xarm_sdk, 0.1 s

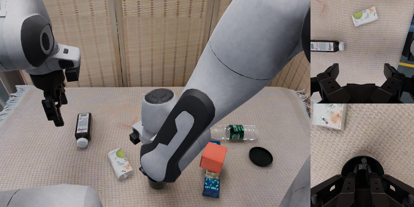R 260 19 61, 0 0 -100, 62 -79 0, 16. L 327 290 281, 0 0 -100, -99 -14 0, 85. Camera -156 42 725, 75 -3 -66, -4 -100 0
right.set_servo_cartesian([259.6, 18.9, 61.1, -179.9, -0.3, 38.0])
right.set_gripper_position(156)
left.set_servo_cartesian([327.4, 289.5, 280.8, 179.9, 0.0, -81.9])
left.set_gripper_position(845)

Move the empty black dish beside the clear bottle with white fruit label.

right.set_servo_cartesian([259.1, 18.1, 76.8, -179.9, -0.2, 38.1])
right.set_gripper_position(157)
left.set_servo_cartesian([327.3, 289.5, 280.7, 179.8, 0.0, -81.9])
